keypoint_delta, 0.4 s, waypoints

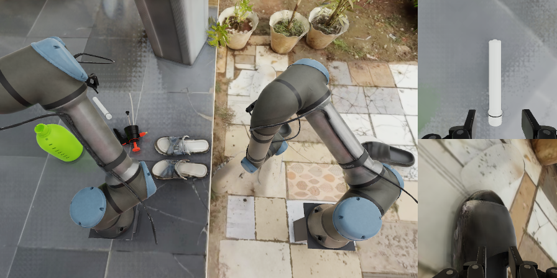R 274 1159 697, 30 68 67, 70 -63 32, 28. L -606 990 708, 1 100 -1, 76 0 65, 51. Camera 1269, -3 91 42, 100 3 0

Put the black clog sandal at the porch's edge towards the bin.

R551511488515486513521475503 L500500500504499502497499497
